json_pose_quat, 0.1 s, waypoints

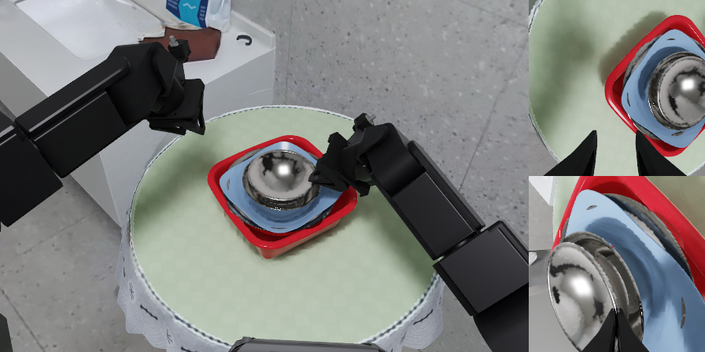R 589 -45 114, 30 60 -74, -12 -74 -66, 2. L 597 166 211, 29 -28 -92, -17 -96 24, 32. Camera -15 26 769, 68 2 -74, 4 -100 1
{"right": {"position": [0.589, -0.045, 0.114], "rotation": [0.340, -0.926, 0.111, -0.122], "gripper": 0.002}, "left": {"position": [0.597, 0.166, 0.211], "rotation": [0.133, 0.977, -0.065, 0.156], "gripper": 0.032}}

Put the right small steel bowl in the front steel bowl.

{"right": {"position": [0.588, -0.046, 0.106], "rotation": [0.340, -0.926, 0.116, -0.117], "gripper": 0.000}, "left": {"position": [0.598, 0.166, 0.211], "rotation": [0.135, 0.977, -0.064, 0.154]}}
